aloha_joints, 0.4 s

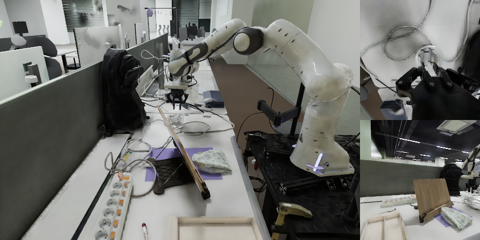R joints -42 54 0 -70 0 124 54, 566 -508 121, 1 0 -100, 99 -12 1, 35. Camera 488 801 604, 4 -92 -40, -100 -5 0
[-0.735, 0.947, 0.005, -1.213, 0.008, 2.166, 0.946, 0.39]

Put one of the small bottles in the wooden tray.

[-0.726, 0.981, 0.006, -1.258, 0.009, 2.240, 0.957, 0.39]
